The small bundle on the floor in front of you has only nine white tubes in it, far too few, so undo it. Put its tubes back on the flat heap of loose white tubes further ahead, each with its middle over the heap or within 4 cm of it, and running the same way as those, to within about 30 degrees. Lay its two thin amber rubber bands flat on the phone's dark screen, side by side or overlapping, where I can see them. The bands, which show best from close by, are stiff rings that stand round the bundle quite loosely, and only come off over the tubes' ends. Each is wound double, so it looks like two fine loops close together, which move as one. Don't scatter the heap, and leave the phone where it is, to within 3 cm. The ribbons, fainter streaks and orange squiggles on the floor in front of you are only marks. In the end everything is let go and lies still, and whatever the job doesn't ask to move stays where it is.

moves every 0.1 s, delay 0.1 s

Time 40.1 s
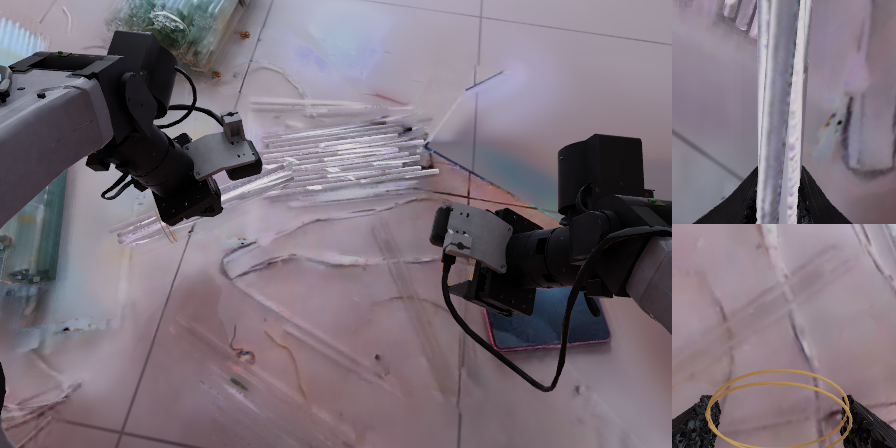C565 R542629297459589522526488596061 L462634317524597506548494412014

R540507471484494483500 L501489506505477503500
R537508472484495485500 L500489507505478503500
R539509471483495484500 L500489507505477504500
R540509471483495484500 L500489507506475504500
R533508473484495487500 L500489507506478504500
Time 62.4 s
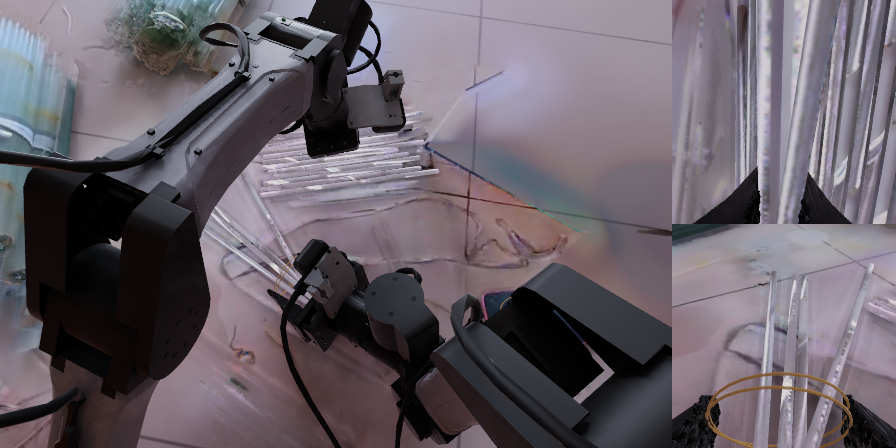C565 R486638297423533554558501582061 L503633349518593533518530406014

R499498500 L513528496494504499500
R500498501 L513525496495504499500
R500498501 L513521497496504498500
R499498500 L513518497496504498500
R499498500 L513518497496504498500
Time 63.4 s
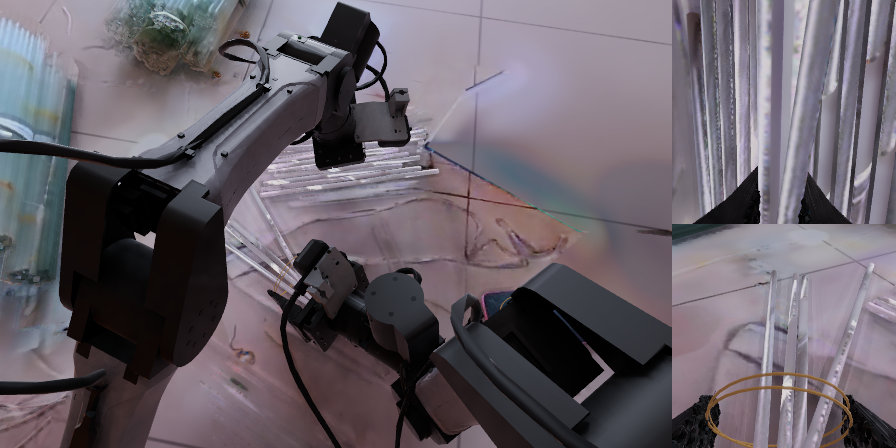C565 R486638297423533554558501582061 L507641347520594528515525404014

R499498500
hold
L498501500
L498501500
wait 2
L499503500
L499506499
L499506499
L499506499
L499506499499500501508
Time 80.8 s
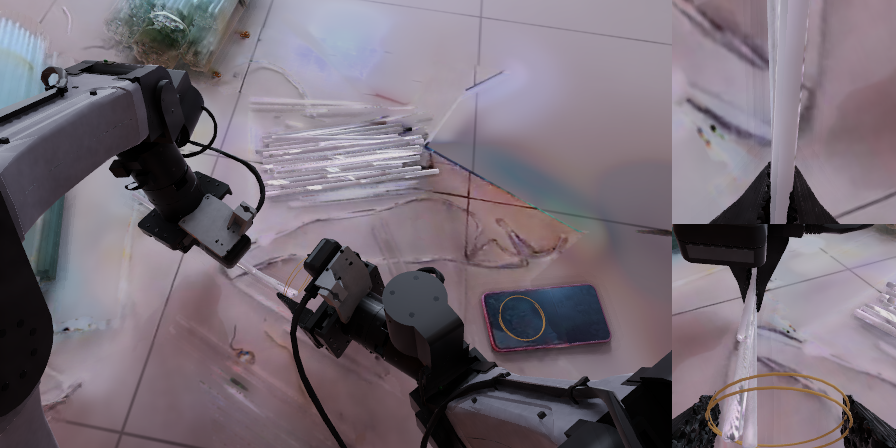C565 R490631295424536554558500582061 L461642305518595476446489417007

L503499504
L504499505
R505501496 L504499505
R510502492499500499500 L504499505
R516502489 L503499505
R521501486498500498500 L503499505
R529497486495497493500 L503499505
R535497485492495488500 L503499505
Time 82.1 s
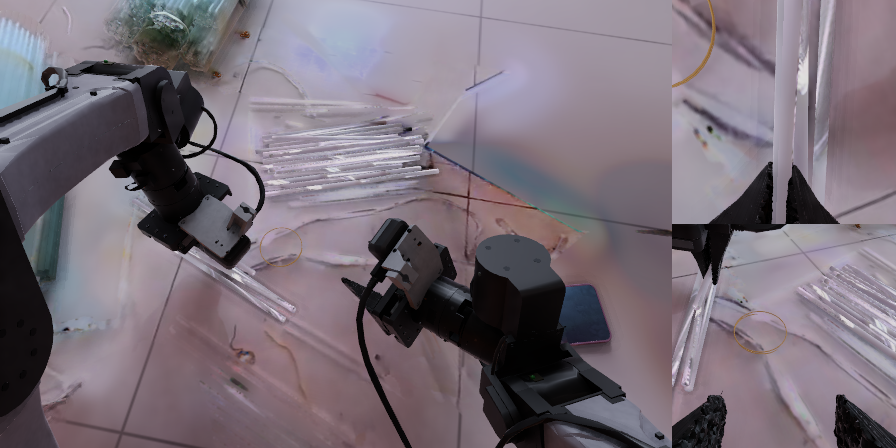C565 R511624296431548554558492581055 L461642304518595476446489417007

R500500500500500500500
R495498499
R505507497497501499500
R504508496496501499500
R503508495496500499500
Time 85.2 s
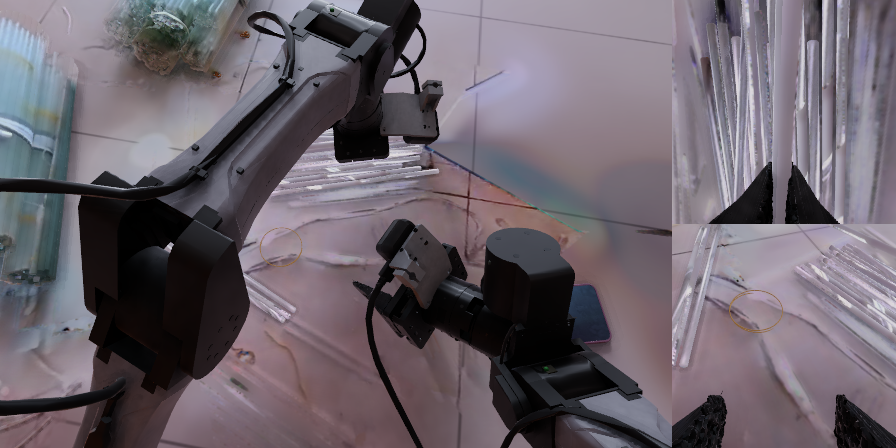C565 R513625296432551553558492581055 L513631344515595528509527404007

L501517509501494503500
L500515508501495502500
L501514509502497502500
L502512509502497501500
L502512509502498501500
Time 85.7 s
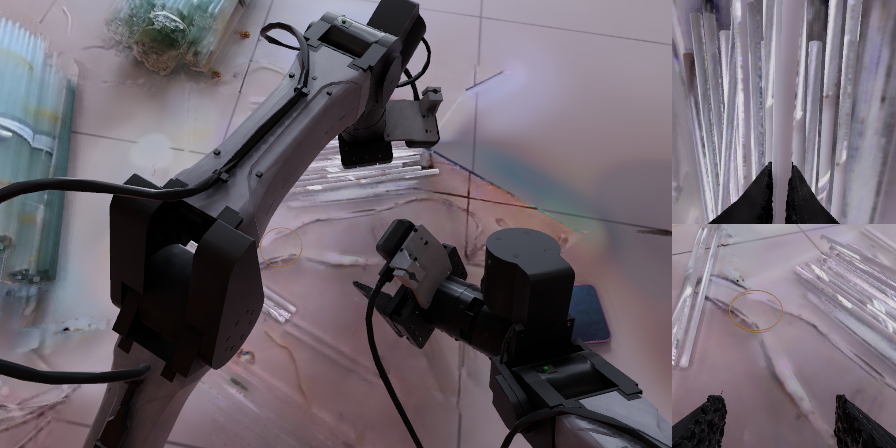C565 R513625296432551553558492581055 L513635344511596526514524404007

L502513508502498502500
L502513509502498502500
L502513509502498501500
L502512509503498501500
L502509509503498501500
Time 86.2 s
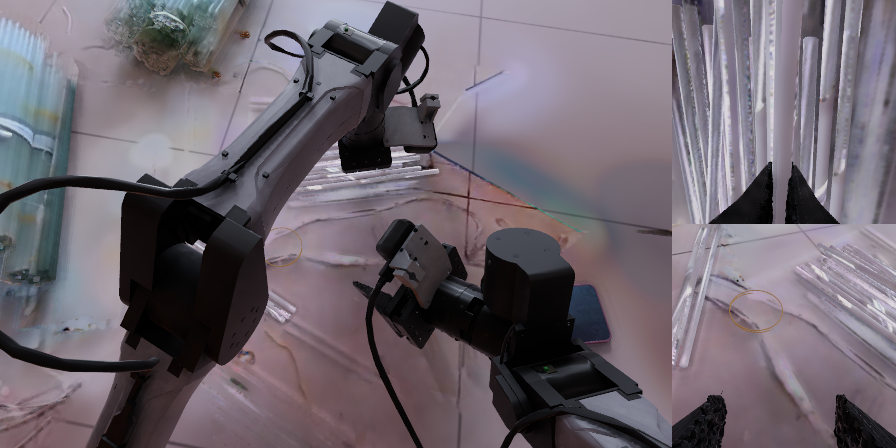C565 R513625296432551553558492581055 L513639344510597524514522404007

L502508508503498501500
L502508508503498501500
L502508508503499501500
L502508508503499501500
L502508507
L503505507503499500500
L504500507503499499500
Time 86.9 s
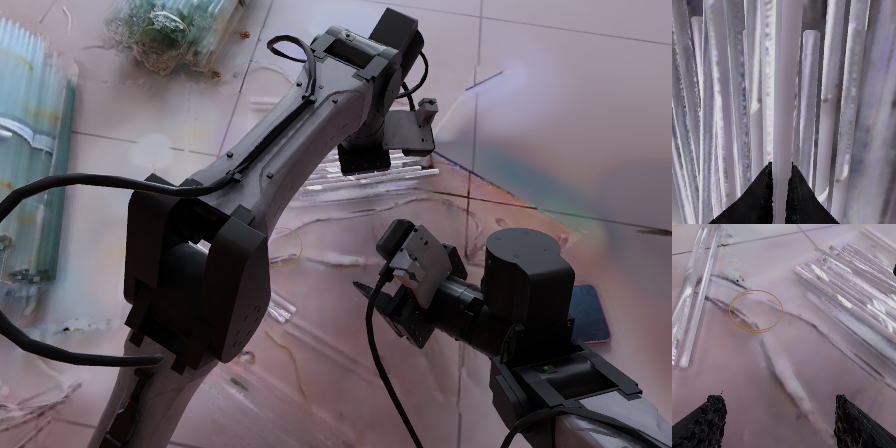C565 R513625296432551553558492581055 L512641344508597524514523404007

L503499505
L502499503
L501497503
L501495503
L501496501
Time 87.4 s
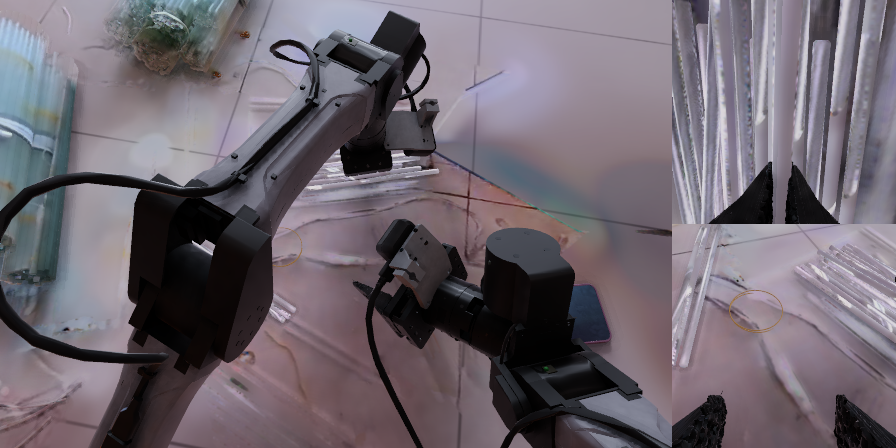C565 R513625296432551553558492581055 L513642345508596526515524404007

L500496501
L500496501
L500496501
L500497500
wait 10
L499499499500500500509
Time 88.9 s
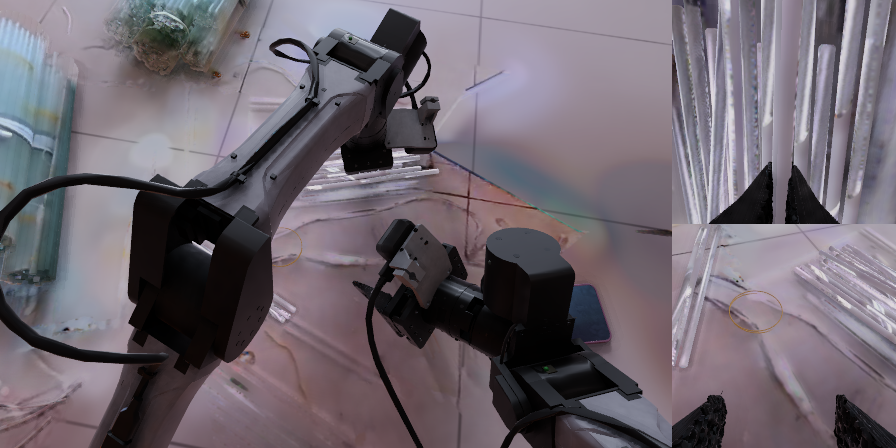C565 R513625296432551553558492581055 L513642346509596526515525404007

L499499500500500500509
L500497500500500500505
L501495501
L501495501
L501495502
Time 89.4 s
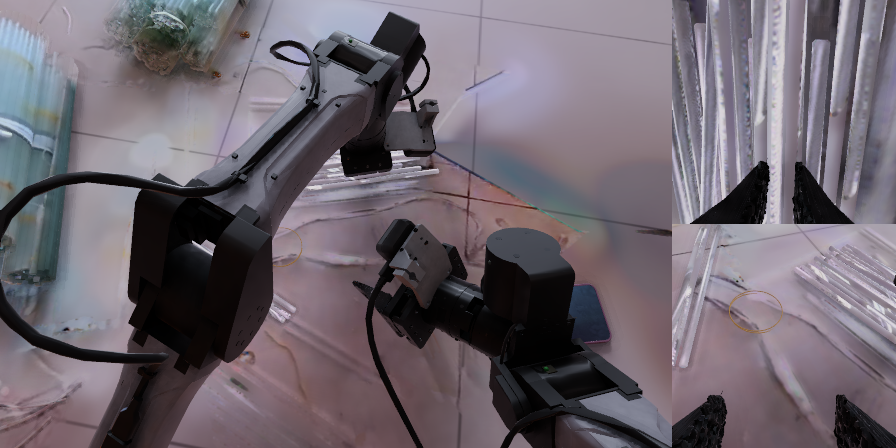C565 R513625296432551553558492581055 L513642345508596525515524404016

L500495502
L500496501
L500493500501500500500
L500489500
L500481501503500499500
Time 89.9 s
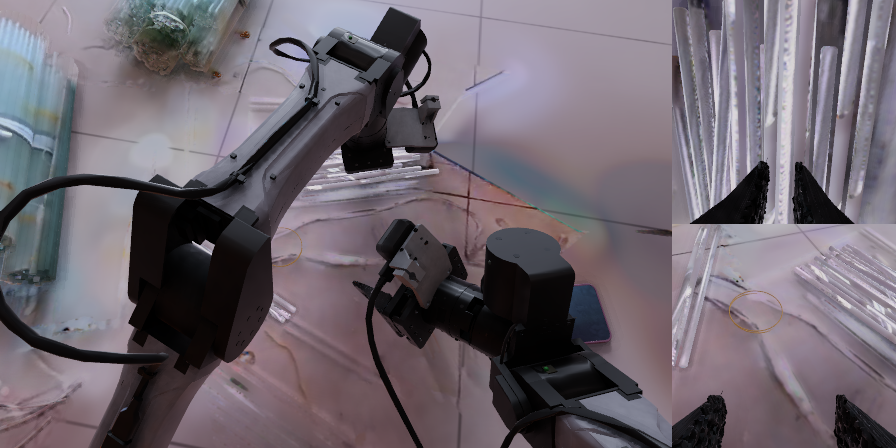C565 R513625296432551553558492581055 L513641346509596527515525404016

L501473502504500498500
L490467493503504497540
L481458486503508496540
L472463478501512497522
L469471482501515495500
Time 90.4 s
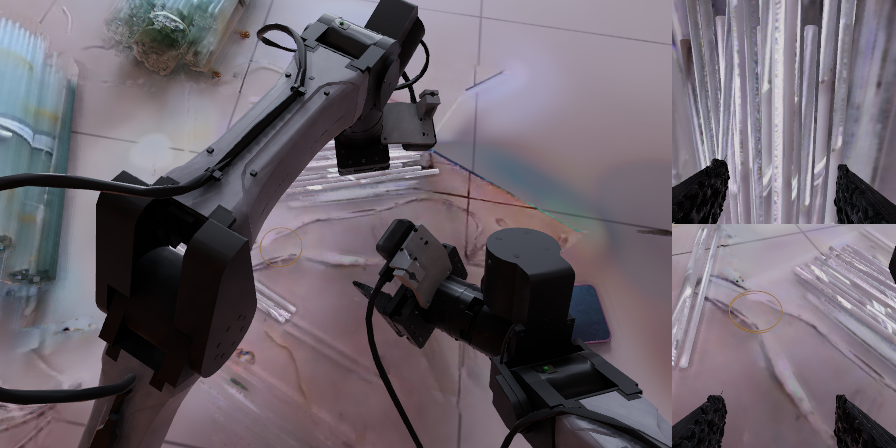C565 R513625296432551553558491581055 L510632342510596527512525404055

L467486482498517496500
L479500487497515497500
L482505483496516497500
L481504477495518497500
L474500470494519497500
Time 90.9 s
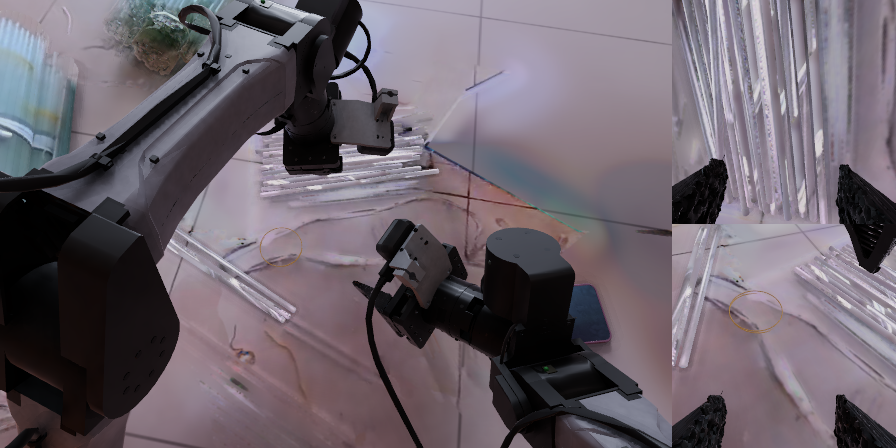C565 R513625296432551553558491581055 L497628335514597521500521402056

L480494480497515496500
L479495477497515496500
L479501470495517496500
L474507463492519497500
L480505473494515497500
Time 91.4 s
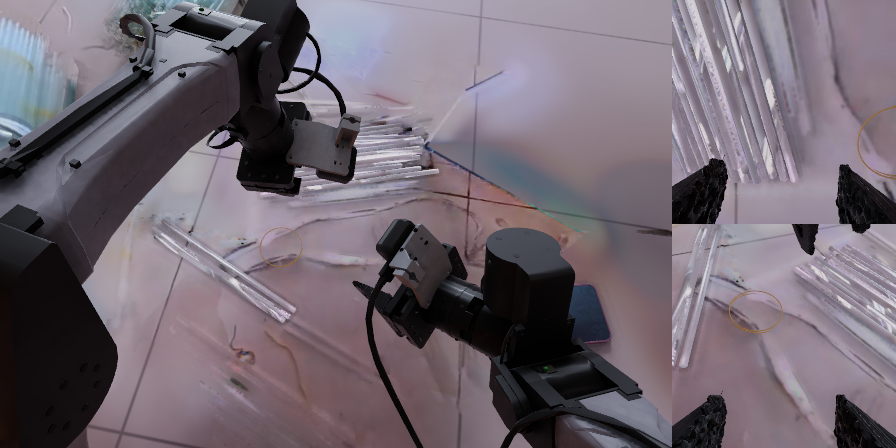C565 R513625296432551553558491581055 L487627327518597513485516402056

L481506472494516497500
L480509464492517497500
L475511456490519497500
L480507465492515497500
L481508463492515497500
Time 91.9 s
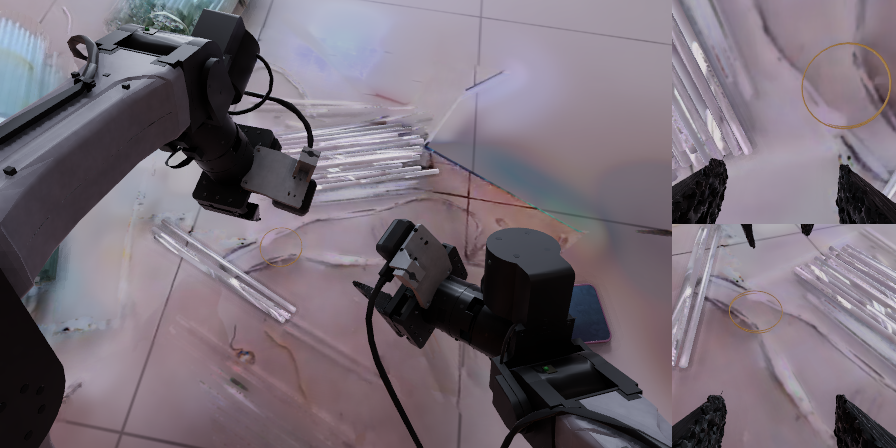C565 R513625296432551553558491581055 L476630318520598505471511405056

L481510459491516497500
L476513452489518497500
L482509462491514497500
L484510463491514497500
L486512463491514496500
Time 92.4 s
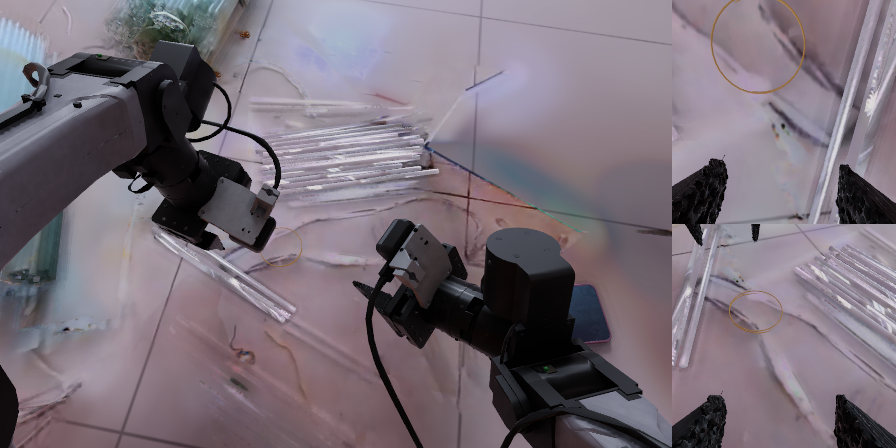C565 R513625296432551553558491581055 L467633309519598497457506410056

L489511465491511497500
L492512472492508497500
L497512477493507497500
L500515480494506497500
L500518483495504497500
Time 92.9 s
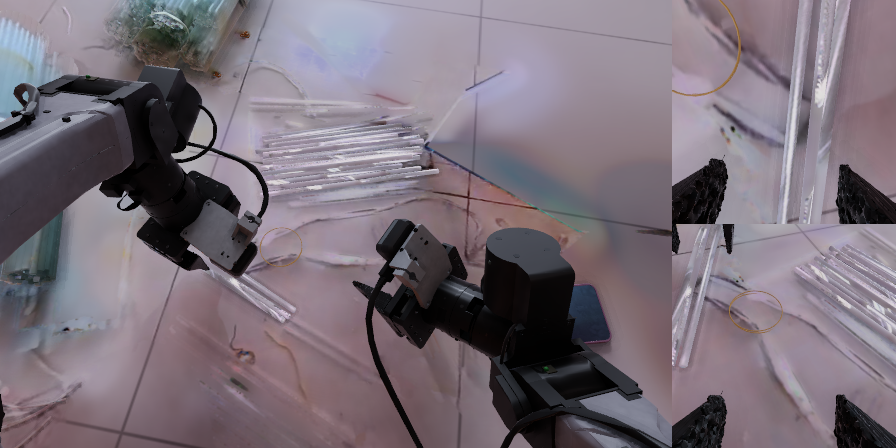C565 R513625296432551553558491581055 L463637303519598490449501414056

L500515486496503497500
L500516488496502497500
L500516489496502497500
L501518488495502497500
L501519488495502497500
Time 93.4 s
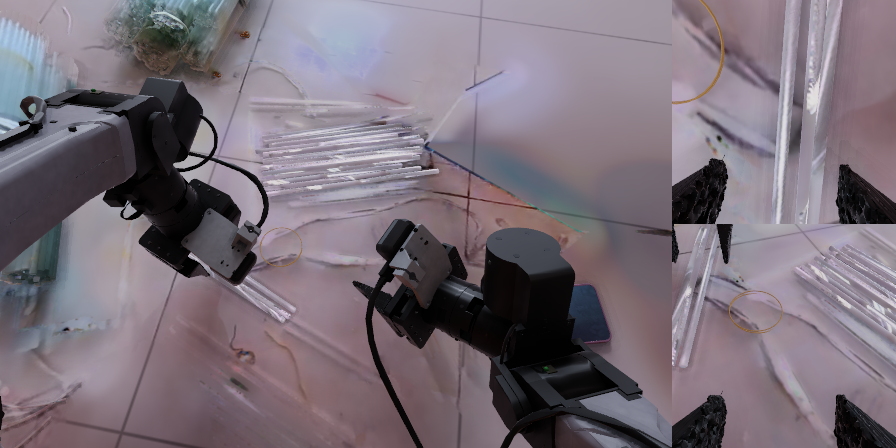C565 R513625296432551553558491581055 L463640302519598491448502415056

L501521487494502497500
L501523486494502497500
L501522485493502497500
L501521485493501497500
L500518485493501497500
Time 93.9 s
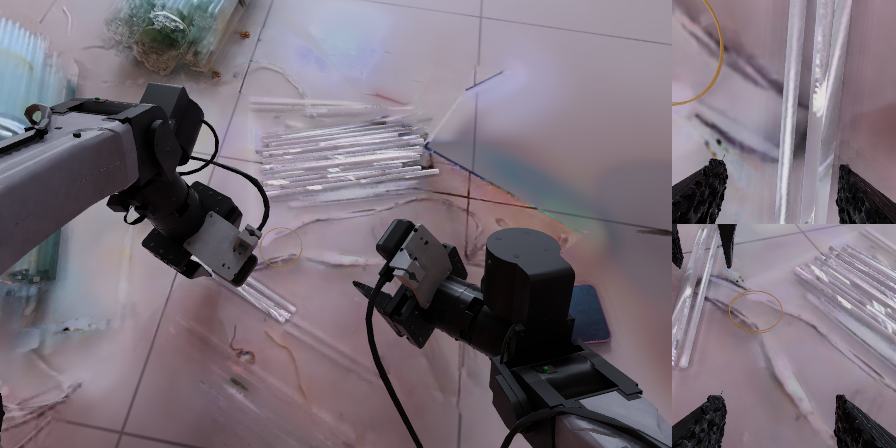C565 R513625296432551553558491581055 L463642303519598493448504415056

L500517485493501497500
L501516484492501497500
L501516484492502497500
L501513486493502498500
L501507490495501498500
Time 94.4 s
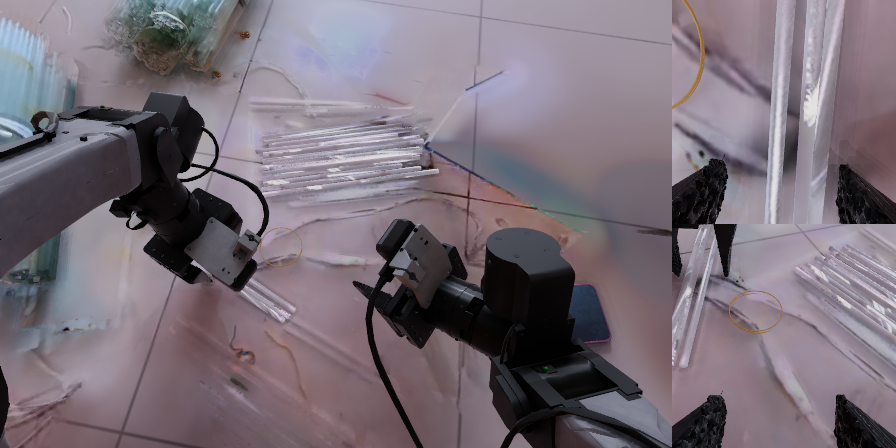C565 R513625296432551553558491581055 L463645301520597490448502415056

L501504493497501499500
L501504493497501500500
L501504493497501500500
L501504493497500500500
L501504493497500500500
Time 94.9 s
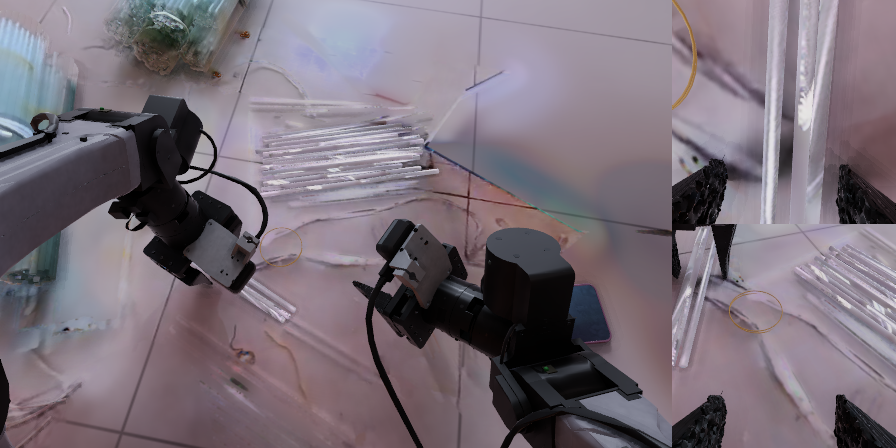C565 R513625296432551553558491581055 L463645301522597489447502415056

L501504493497500500500
L501504493497500500500
L501504493497500500500
L501505493497500500500
L501504493497500500500
L501503494497500500500
L501501495497500500500
L500501494497500500460
L501501494497500500460
L501501497498500500475
L501500500499500500493
L501500500499500501494
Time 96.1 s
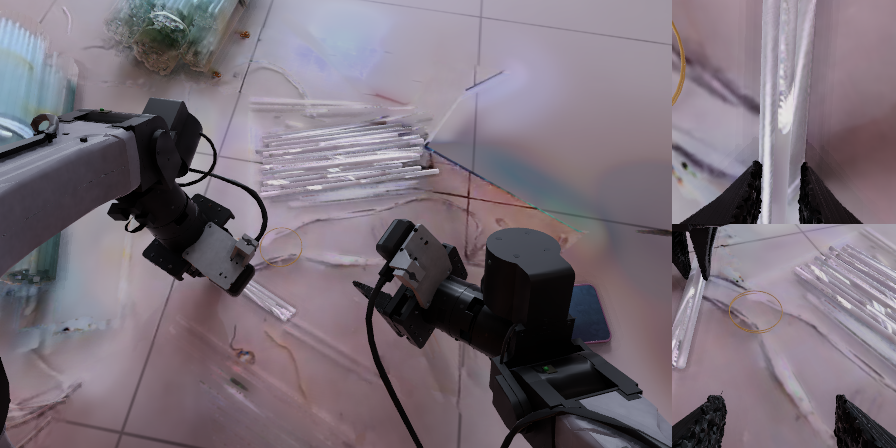C565 R513625296432551553558491581055 L463645300522597487447500415020

L501500500499500501494
L501500500499500501504
hold
hold
hold
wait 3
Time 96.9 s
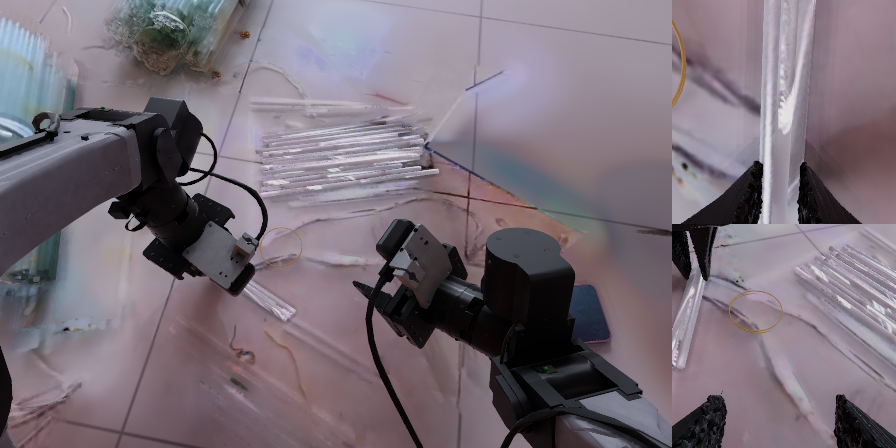C565 R513625296432551553558491581055 L463645300522597486447500415020

L498500500500499501514
L498500500500499501505
hold
L499501502
hold
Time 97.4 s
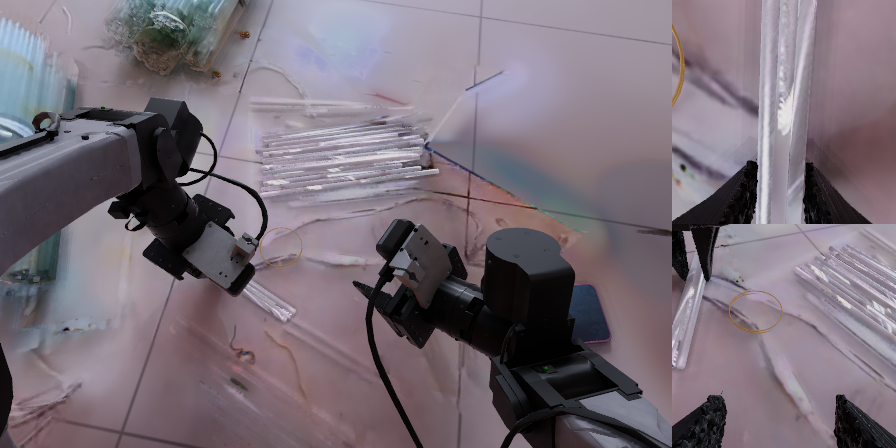C565 R513625296432551553558491581055 L463645300522596485447499415025

hold
L498500501
L499499502
L499498502502500500500
L499498502
L499498502
L500498502
L500498502
L499498502
L499498502
L500498502
L500498501
L500498501
L500498501
L500498501
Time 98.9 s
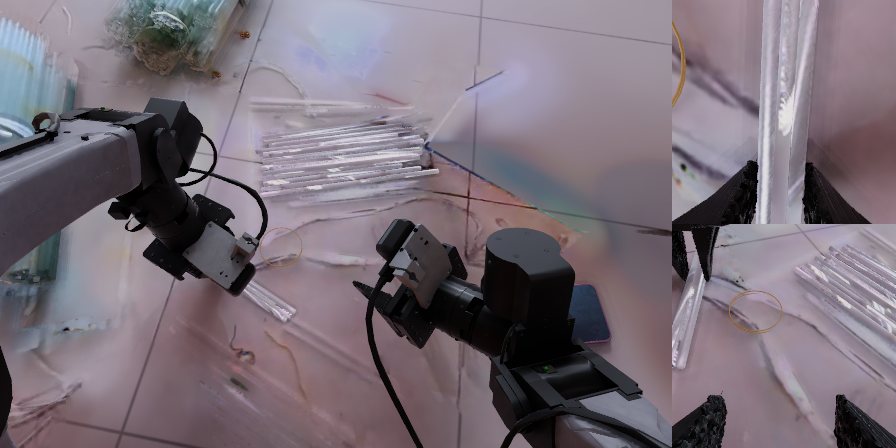C565 R513625296432551553558491581055 L463645300522596486447500415025

L500498501
L500498501
L500498501
L500497502
L500497502
L501497502
L501497502
L500497502501501500489
L500497502501500500489
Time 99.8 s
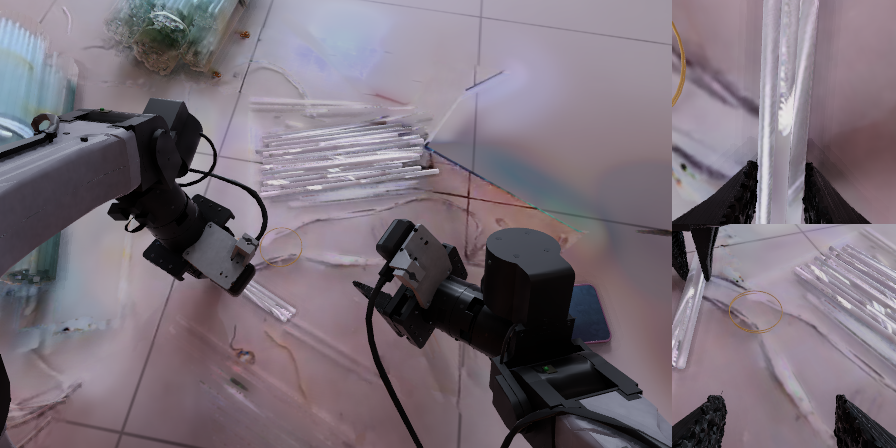C565 R513625296432551553558491581055 L463645300522597487447500415023

L500497501500500500493
L500497501500500500493
L500497501500500500493
L500499500500500500504
L500502499499500500500
L499503499498500501500
L499504498
L500504498
L500504498
L500504498
L499504498
L499504498
L499504498
L500504498
R500500500500500500514 L500504498
L500504498
R500500500500500500493 L499504499
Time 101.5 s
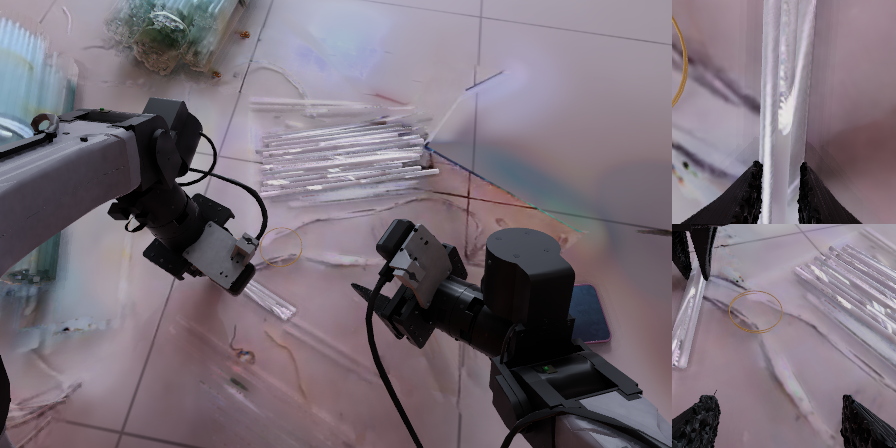C565 R513625296432551553558491581064 L463645300522597487447500415020

R500500500500500500486 L499503499
R500500500500500500493 L500503498
L500503498
L500503498
L500503498
L500502499
L500500500500500500500
L500500500500500500490
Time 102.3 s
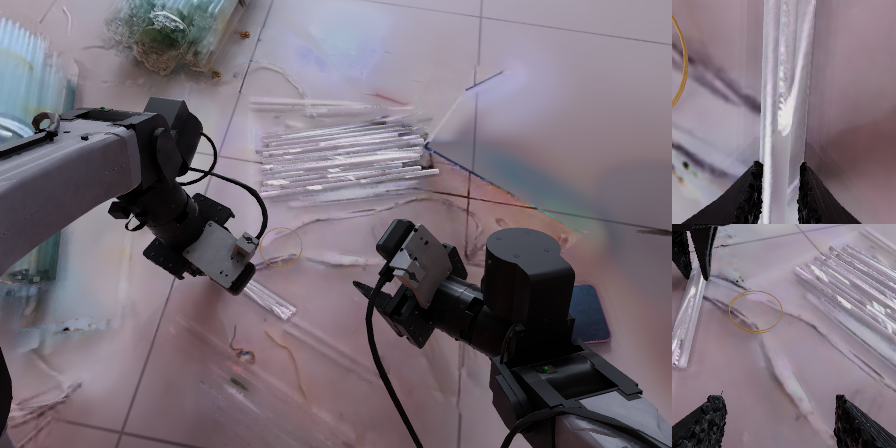C565 R513625296432551553558491581055 L463645300522597486447500415019

hold
L500500499500500500490
hold
hold
hold
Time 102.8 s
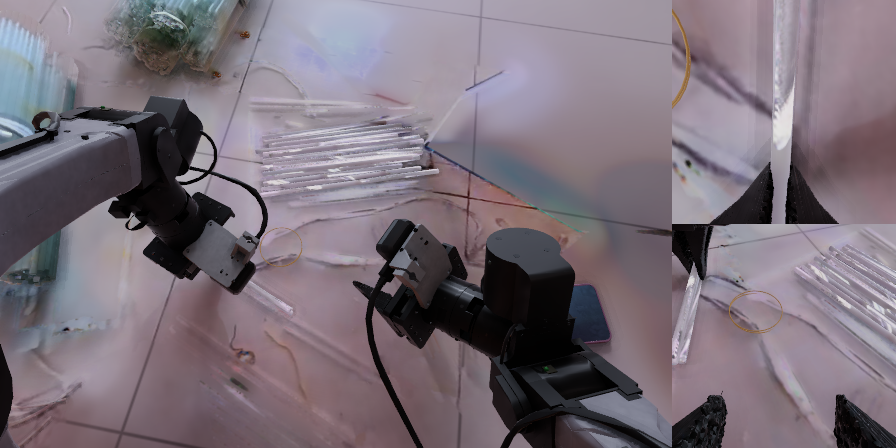C565 R513625296432551553558491581055 L463645300522597487447500415007

hold
L500500498500500499507
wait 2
L500500498
L500501498
L500501498
L500501498
L500501498
hold
L500501498
L500501498
L499501498
L499501498
L500497499501500500490
L501493500502501500494
L501489502503500499495
L500485503505500499495
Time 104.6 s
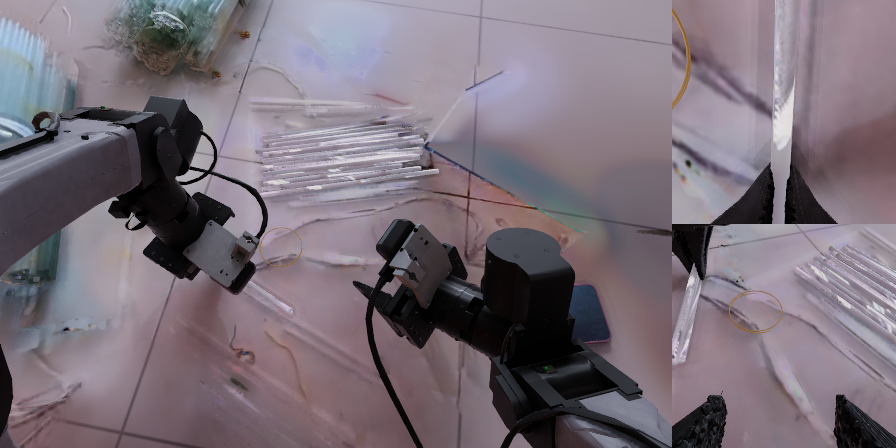C565 R513625296432551553558491581055 L463645300522597487447500415006

L500486503504500499495
L501486503504500499495
L501486505505500499495
L501486505505500499495
L501486505505500499495
L502486506505500499495
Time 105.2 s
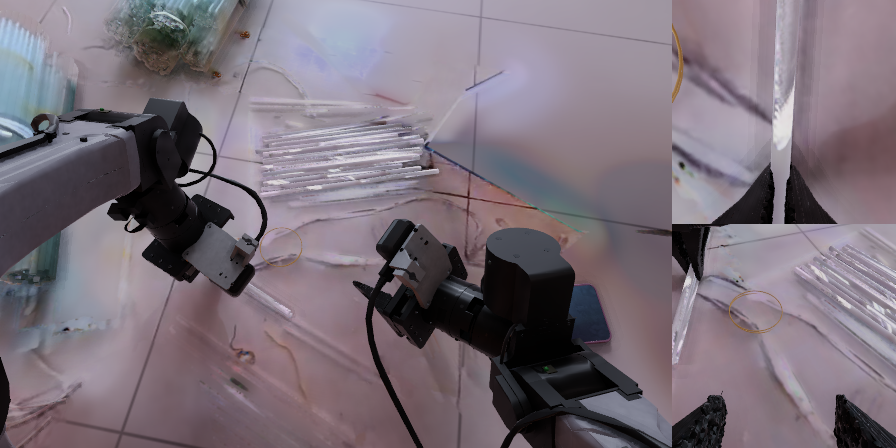C565 R513625296432551553558491581055 L463645299521597486447500415006

L502486506505500499495
L502489506504500498495
L502493504
L502497503
L503498502
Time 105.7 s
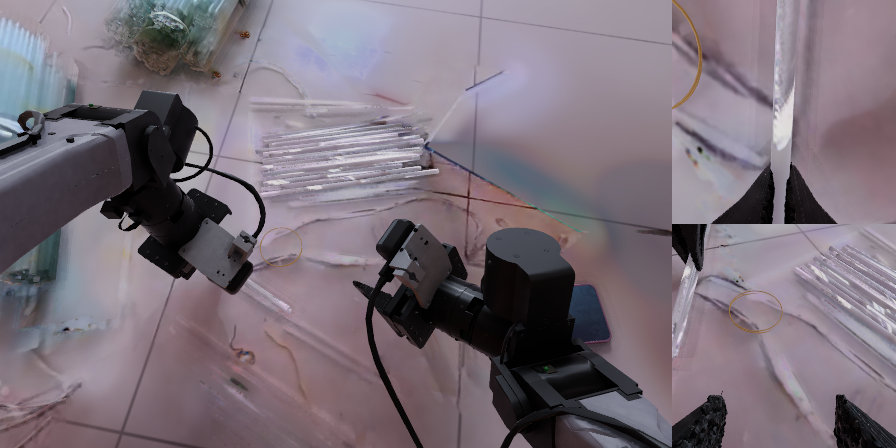C565 R513625296432551553558491581055 L463642300521597490447503415006

L502498502
L502498502
L502498502
L502498502
L502499502
L501499502
hold
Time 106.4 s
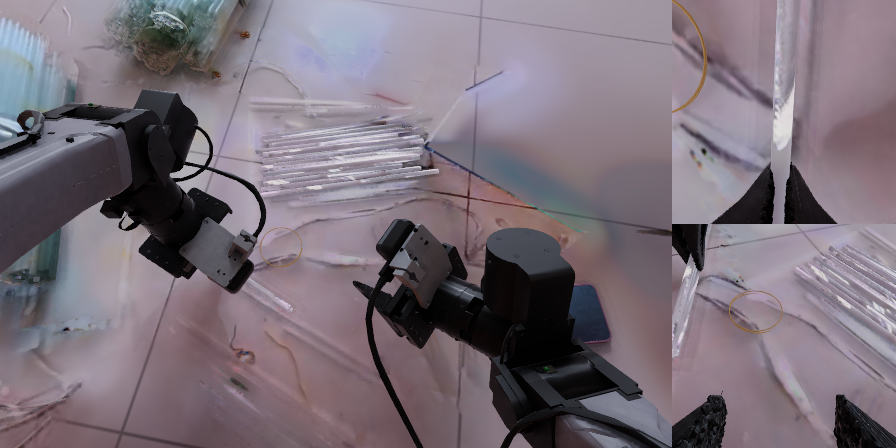C565 R513625296432551553558491581055 L463642301522597490447504415006

hold
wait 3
L501490503503500500495
L502480506506500499495
L511476517508494498495
L519476527508488498495
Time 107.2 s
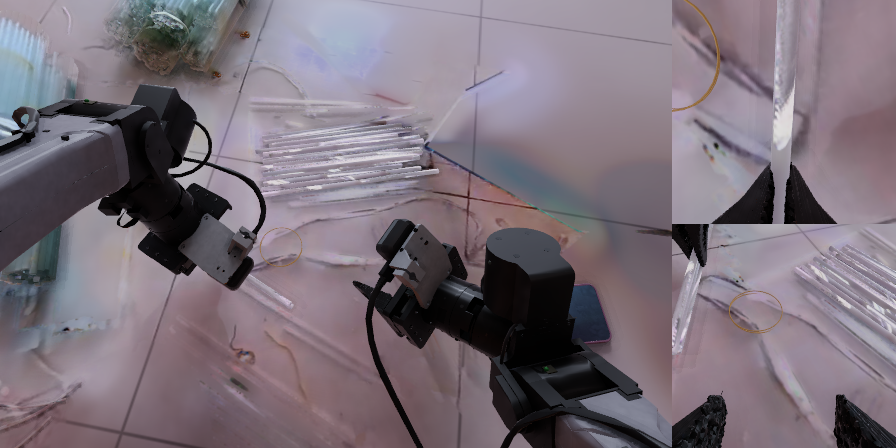C565 R513625296432551553558491581055 L464639302523597494447507415006

L526482533506482497495
L531489534504478497495
L526497530502479497495
L526504533501477497495
L527508536501476497495
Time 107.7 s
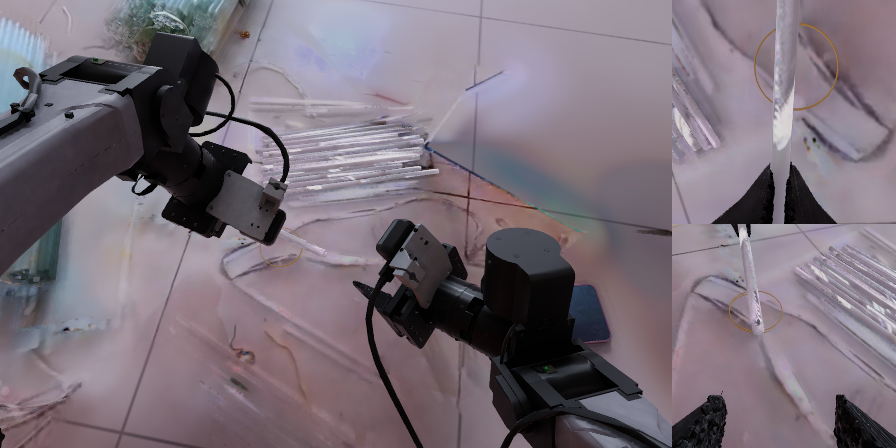C565 R513625296432551553558491581055 L473630313526596507462517409006

L526508535501478497495
L529507536502479497495
L530508538503479498495
L528509535503480499495
L531512535504481499495
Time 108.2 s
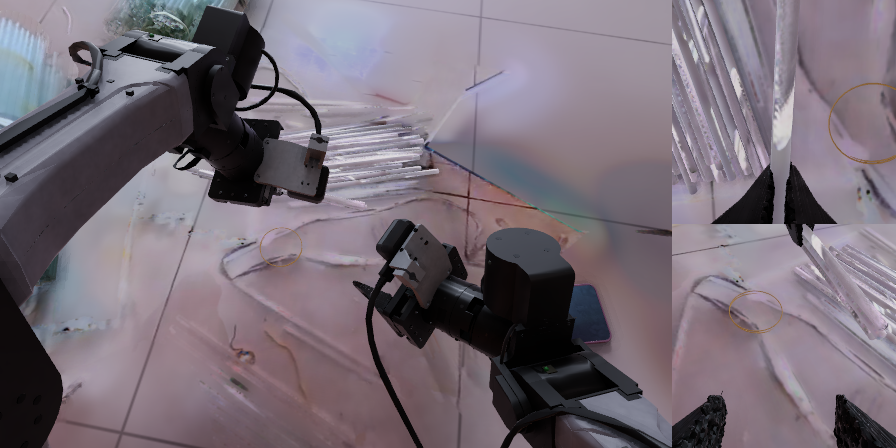C565 R513625296432551553558491581055 L484628323528595513482518403006

L532513535504481500495
L529513534504482500495
L531514535504482500495
L531514534504482500495
L529515533504483500495
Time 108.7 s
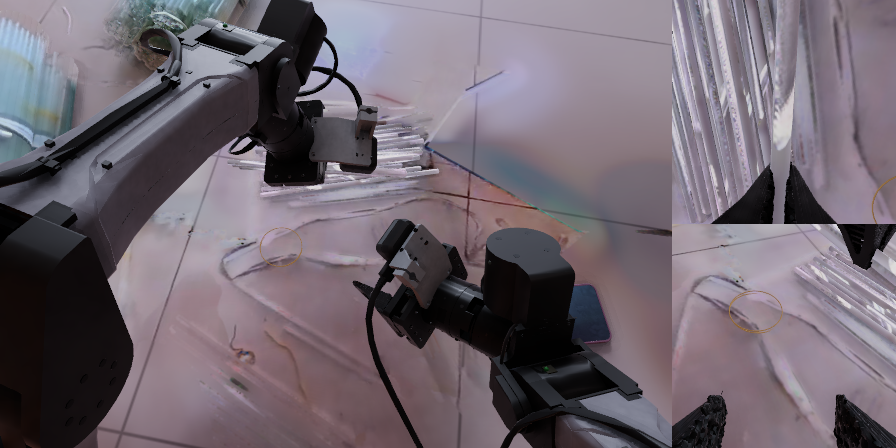C565 R513625296432551553558491581055 L497629332527594519498520402006

L525517529503484500495
L520519525502486501495
L515519522502487501495
L508523515500490502495
L503526509499492503495
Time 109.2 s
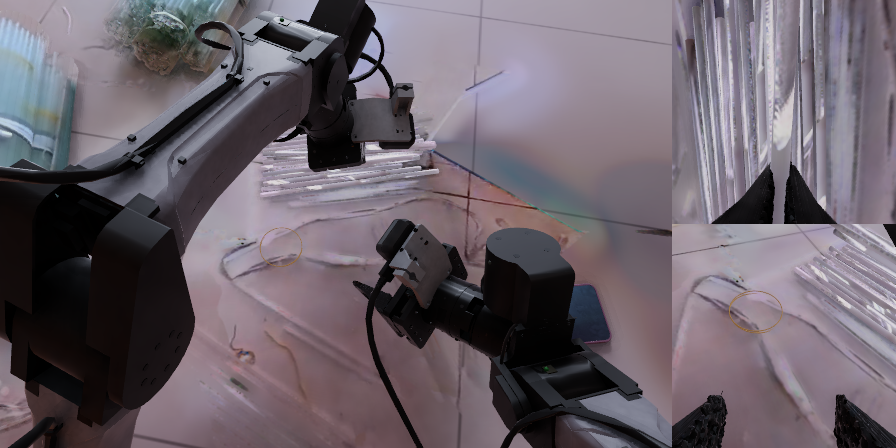C565 R513625296432551553558491581055 L507630339526593525510523403006

L500527508499493503495
L499525508499494503496
L500524507499495503495
L500524507500496503495
L500525507499496503495
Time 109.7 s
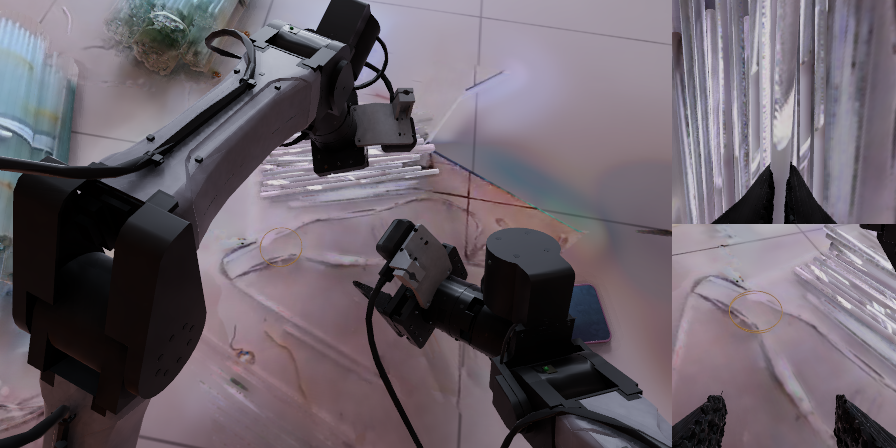C565 R513625296432551553558491581055 L508634340525594523513520403006

L500525506499496504495
L500525506499496503495
L499522505500496503495
L499518505500497503495
L499517505500497503495
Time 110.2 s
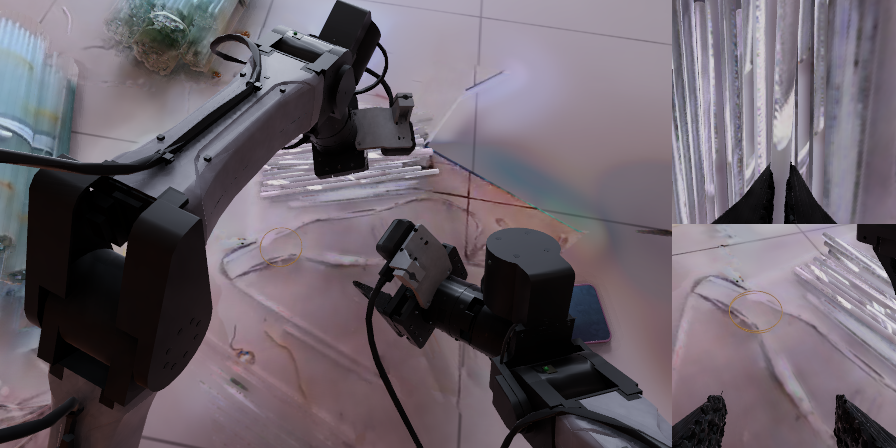C565 R513625296432551553558491581055 L508636340524595522513519403006

L499518505500497503495
L499517506501497503495
L500515505501497502495
L501509505502498501495
L502503506
L502501505
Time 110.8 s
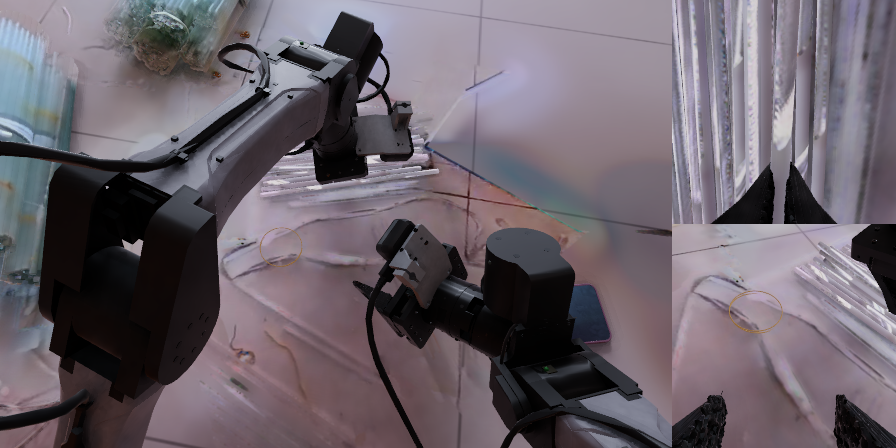C565 R513625296432551553558491581055 L507640340521595522514519403006

L501502502
L500503500
L500503499
L499503498
L499504497
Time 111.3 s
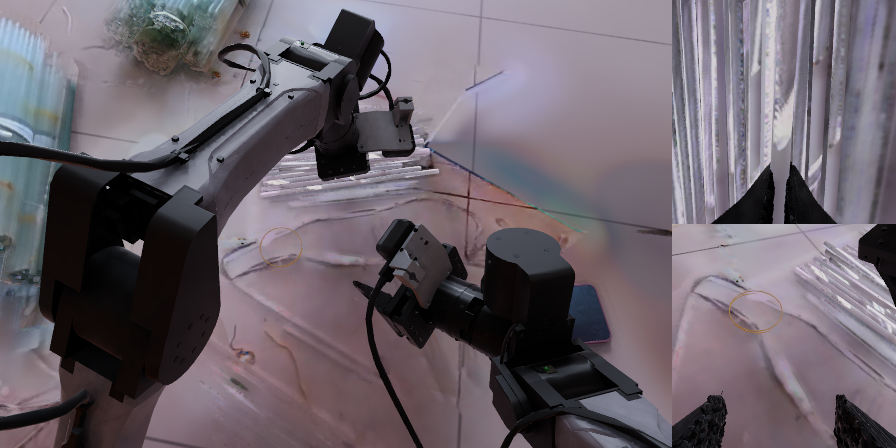C565 R513625296432551553558491581055 L508640342521595524515521403006

L499503497
L499502497
hold
hold
hold
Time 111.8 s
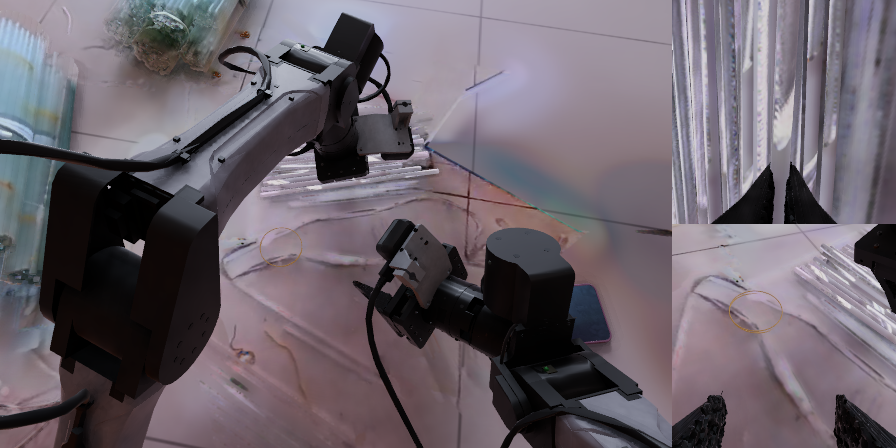C565 R513625296432551553558491581055 L507641341521595523515521403006

hold
L500499500499500500514
L500499500499500500511
L500499500500500500508
hold
L500498500
L500498500
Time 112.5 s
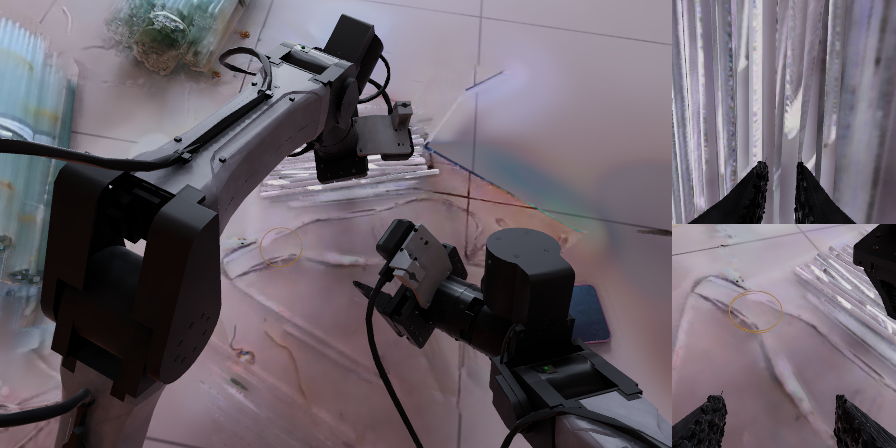C565 R513625296432551553558491581055 L507641341521595523515520403017

L500498500
L500498500
L501493501
L501489501502500499500
L501484502
L501480502503500498500
L502466503506500497500
L503453505508500495500
L494441500509498495540
L486432496509496494540
L480434492507494494540
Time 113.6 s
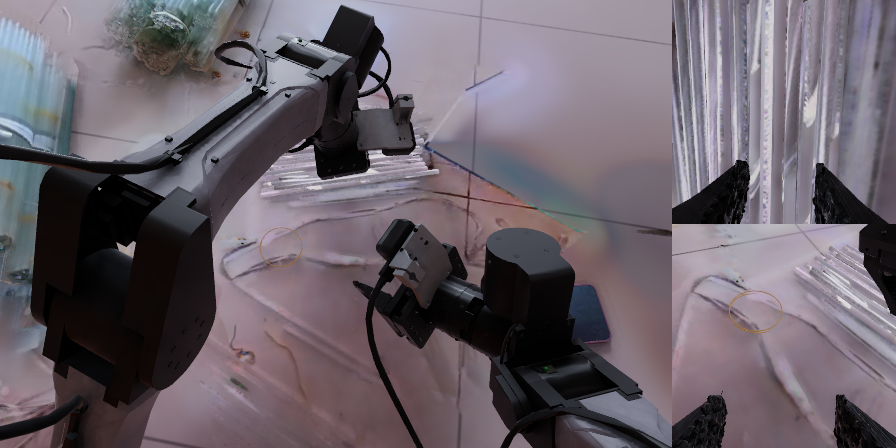C565 R513625296432551553558491581055 L507636341522594526515523404045

R497501502498499498526 L471447487504492495540
R494502503496499495526 L462463482499490496530
R493503505495499493512 L457474477496489497511
R489504508493498489500 L457474477496489496500
R489507508491498487500 L459471476496489496500
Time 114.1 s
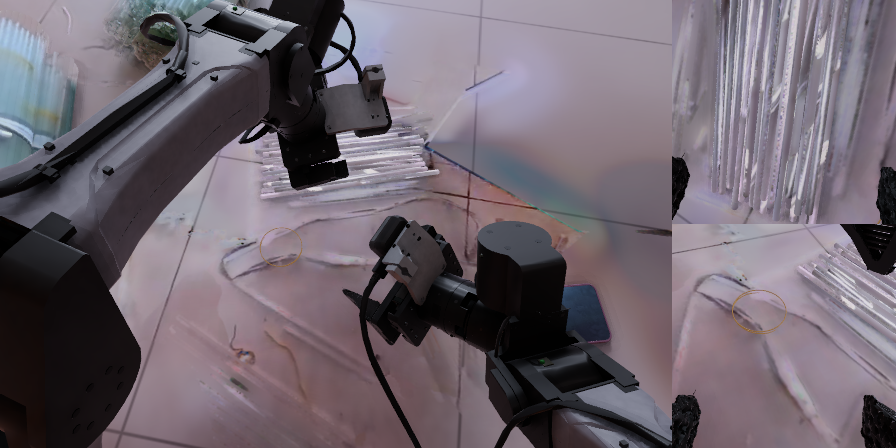C565 R511625297433554551556492582080 L496622336522593530525524406094

R489510508490498484500 L461468475497489496500
R490513506489499483500 L461468475497489496500
R491515504488499482500 L461470472496490496500
R492515503488499482500 L460472472496490496500
R493515503488499482500 L460474471496489496500
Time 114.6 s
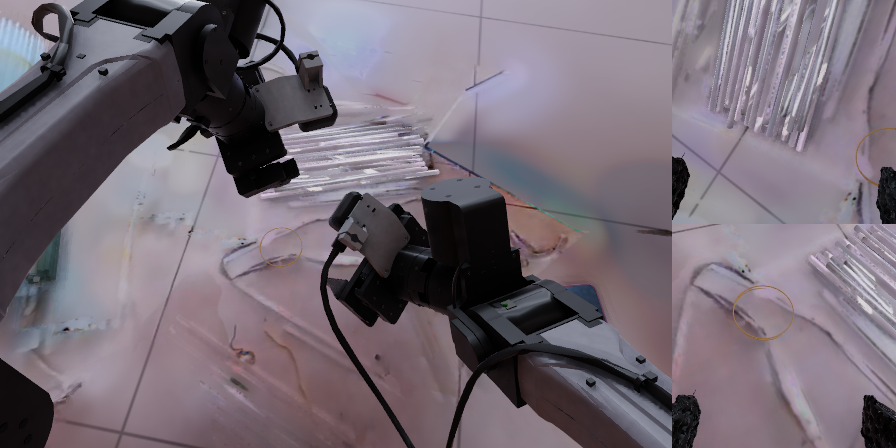C565 R505626300440568542552493585080 L480615329520594528538519410094

R493514503488498481500 L461475470495489496500
R493514502488498481500 L462475469495490496500
R494514501488498481500 L462475469495490496500
R495515500488498481500 L462476467495490496500
R496515499487498480500 L462476466495490496500
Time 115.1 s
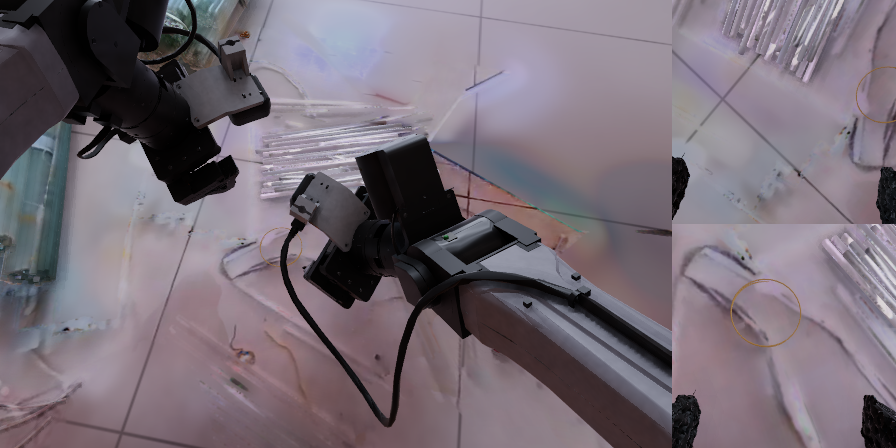C565 R499628304452582532548494587080 L464609323518595526552514416094

R495515499487498480500 L464477466494491496500
R495514498487497480500 L464478466494491497500
R497514497486497480500 L465478466494492497500
R498515496486497480500 L465475467496493497500
R499515494486497480500 L468472469497494497500
